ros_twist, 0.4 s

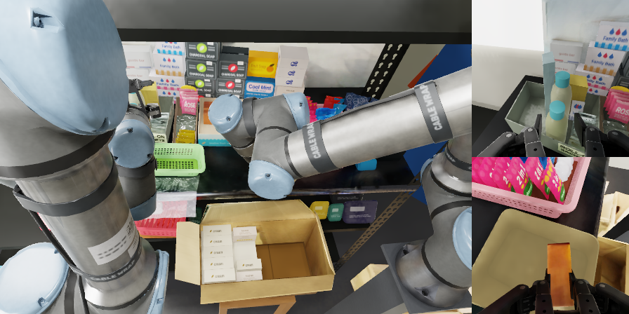R 313 -72 40, 14 -47 -87, -96 -27 0, 25. L 435 304 174, 84 20 -50, 23 -97 0, 47. Camera -175 125 725, 62 -11 -78, -11 -99 6

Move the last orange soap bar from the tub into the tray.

right_twist: {linear: {x: 0.001, y: -0.002, z: 0.072}, angular: {x: 0.00, y: 0.01, z: 0.00}}
right_gripper: {position: 0.000}
left_twist: {linear: {x: 0.000, y: 0.000, z: 0.000}, angular: {x: 0.00, y: 0.00, z: 0.00}}
left_gripper: {position: 0.046}
